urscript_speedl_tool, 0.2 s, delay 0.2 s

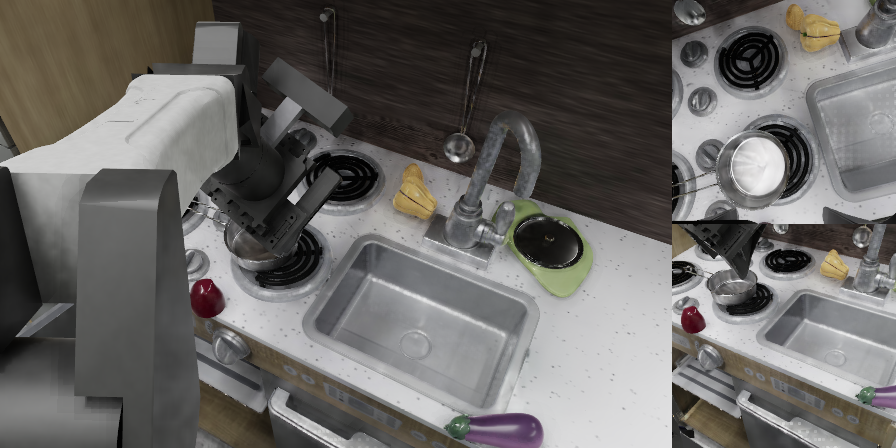R -82 485 425, 26 85 45, 73 14 -67, 73. Camera 672, 0 75 66, 100 0 0

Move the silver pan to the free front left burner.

speedl(in_tool([-0.001, 0.005, 0.006, -0.03, -0.01, 0.00]), a=5)
rq_move(4)
